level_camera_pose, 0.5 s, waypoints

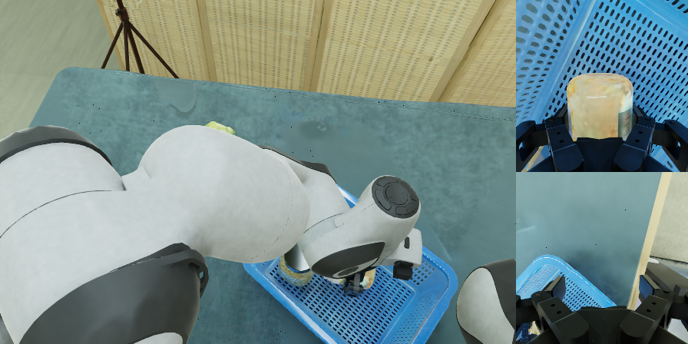R 366 669 125, 0 100 0, 6 0 -100, 85. L 191 819 255, 0 100 -1, -21 -1 -98, 62. Camera 857, 0 86 52, 100 0 0
R592667281500600500506500400085 L548705314500600499479499402062

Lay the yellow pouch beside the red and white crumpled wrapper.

L548691314500600500479500402085
